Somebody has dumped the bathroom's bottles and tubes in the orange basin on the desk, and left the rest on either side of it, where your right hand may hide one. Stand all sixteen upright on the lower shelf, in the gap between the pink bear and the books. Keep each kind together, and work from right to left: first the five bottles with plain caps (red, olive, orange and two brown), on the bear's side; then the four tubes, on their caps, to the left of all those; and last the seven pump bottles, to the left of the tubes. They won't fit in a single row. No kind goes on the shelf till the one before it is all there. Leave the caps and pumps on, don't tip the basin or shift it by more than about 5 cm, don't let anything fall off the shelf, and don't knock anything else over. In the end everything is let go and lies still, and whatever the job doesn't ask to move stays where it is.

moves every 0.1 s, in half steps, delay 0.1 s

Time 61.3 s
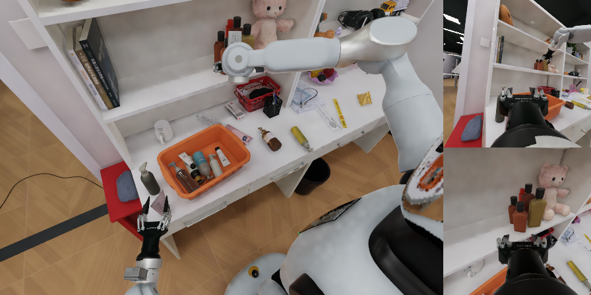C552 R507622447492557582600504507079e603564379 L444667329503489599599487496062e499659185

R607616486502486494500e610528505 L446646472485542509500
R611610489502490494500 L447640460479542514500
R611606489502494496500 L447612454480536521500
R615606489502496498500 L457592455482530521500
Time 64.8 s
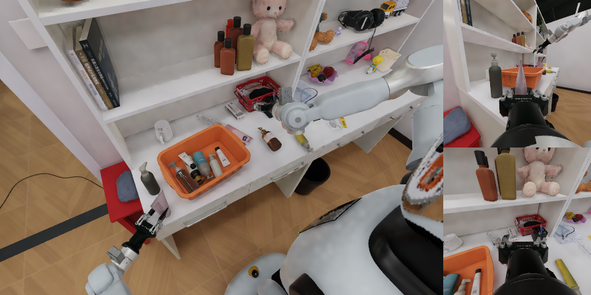C552 R546659442480550584597500522079e643579376 L441704336545508589589498455041e463655213

L500440502
L500428502
L502452502
L504478502
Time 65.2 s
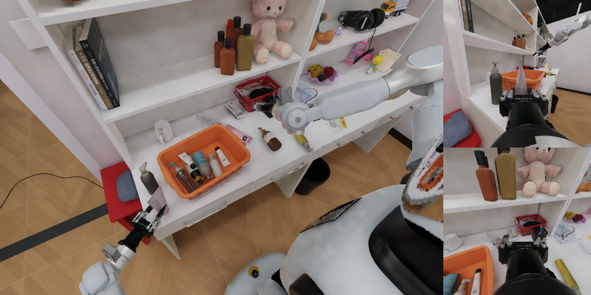C552 R546659442480550584597500522079e643579376 L441694336545508589589498455041e462652208

L502496502
L502496502
L500496502
L500496502
L500496502
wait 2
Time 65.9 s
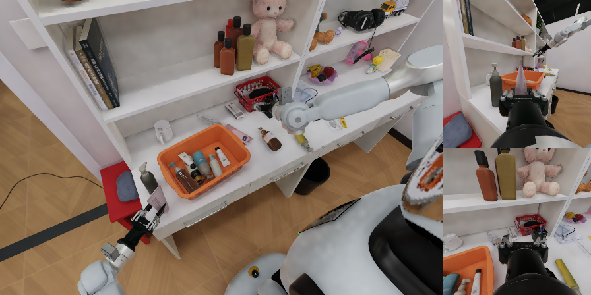C552 R546659442480550584597500522079e643579376 L441692336545508589589499455041e461651208

hold
L494474522503502510490
L489448543508504523490
L489414567514502525490
L496402576515502519490
L513398583513500507490
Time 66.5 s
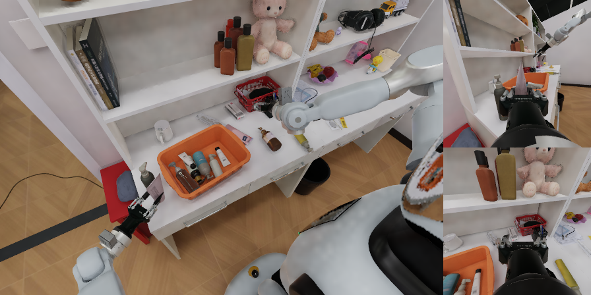C552 R546659442480550584597500522079e643579376 L439684344545509589588511454041e459650210

L521396588514498497490
L533404591511496489490
L529406595509492487490
L535406595505492486490
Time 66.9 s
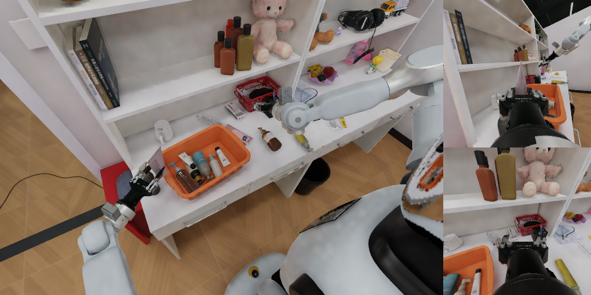C552 R546659442480550584597500522079e643579376 L442662364542500591590512458041e457652219

L541406593503492486490
L545402590501492488490
L549404588499492490490
L551400586499488490490e515518563
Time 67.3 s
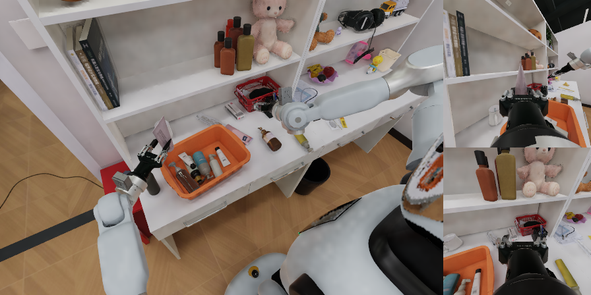C552 R546659442480550584597500522079e643579376 L449644383535496594594503465041e458655229

L554400584497486492490e519518570
L554398584494482494490
L548394584494480496490
L551402588492478501490
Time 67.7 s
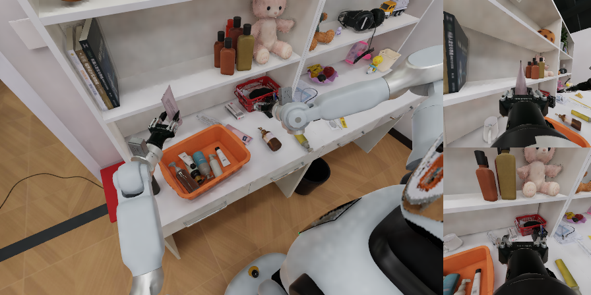C552 R546659442480550584597500522079e643579376 L457626402522499598597494478041e462657245

L545408594488472505490
L538430607491478507490
L531454619495486510490e499444614
L504500631494490506490e490432598
